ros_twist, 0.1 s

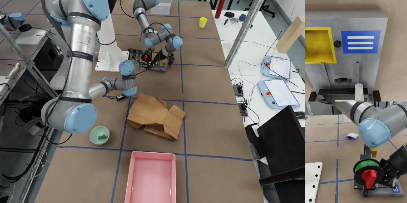R 272 -244 215, 14 79 -59, 98 -18 0, 35. L 341 -74 59, -60 11 -79, -18 -98 1, 0. Camera 413 -1115 1010, -4 57 -82, 100 6 0

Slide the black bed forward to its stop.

right_twist: {linear: {x: 0.000, y: 0.000, z: 0.000}, angular: {x: 0.00, y: 0.00, z: 0.00}}
right_gripper: {position: 0.034}
left_twist: {linear: {x: 0.088, y: -0.020, z: 0.002}, angular: {x: 0.00, y: 0.00, z: 0.00}}
left_gripper: {position: 0.000}
